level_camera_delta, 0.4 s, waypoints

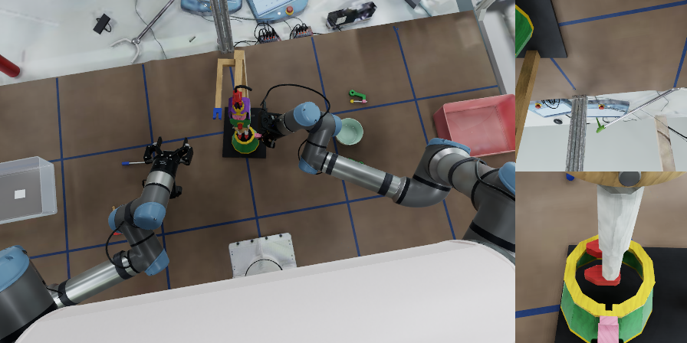R 7 1236 372, -50 87 1, 3 1 100, 17. L -285 1004 292, 4 51 86, -100 0 4, 82. Camera 1347, -1 98 18, 100 1 0

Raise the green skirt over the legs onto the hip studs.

R495406500500500500484 L500499500500500500499
